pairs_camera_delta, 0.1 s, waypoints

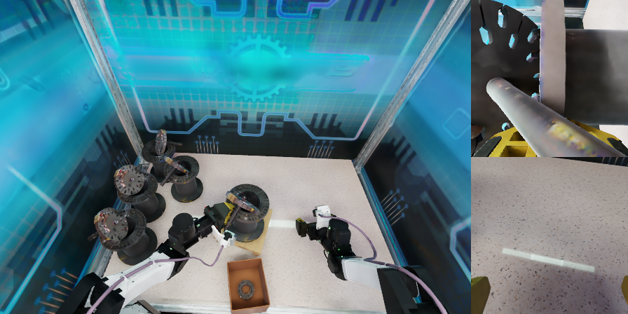R 306 247 883, -12 -33 94, 99 -15 8, 93. L -16 174 743, 78 -42 46, -4 71 70, 13. Camera 895, 1 -68 -73

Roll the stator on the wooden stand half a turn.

R: position x=+0 y=+0 z=+0 | L: position x=-6 y=-26 z=+4 rotation rx=+0.4 ry=+9.9 rz=+9.0 grip=-13
